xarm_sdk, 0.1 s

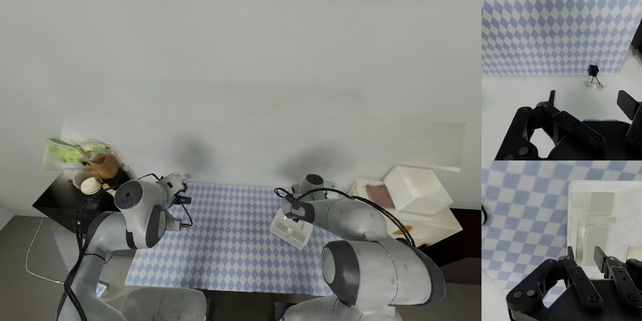R 440 -268 131, 0 -1 -100, -88 47 0, 35. L 350 300 396, 48 -1 -88, 2 100 0, 88. Camera -57 26 1104, 68 2 -74, 5 -100 2
right.set_servo_cartesian([440.1, -268.1, 130.8, -179.8, -0.7, -118.1])
right.set_gripper_position(342)
left.set_servo_cartesian([350.0, 299.8, 396.2, 179.7, 28.9, 178.7])
left.set_gripper_position(850)

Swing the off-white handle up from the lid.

right.set_servo_cartesian([446.3, -268.9, 131.1, -180.1, -0.2, -118.3])
right.set_gripper_position(337)
